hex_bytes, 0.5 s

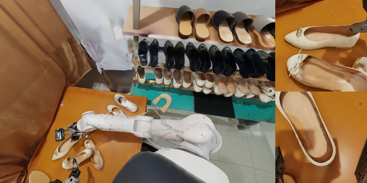R -447 832 60, -72 64 -25, -33 0 94, 89. L -398 743 -122, -72 24 65, 66 -2 75, 120. Camera 953, 0 91 42, 100 0 0

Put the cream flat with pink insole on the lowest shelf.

7A77C189585787D7DB410800800800800800800000
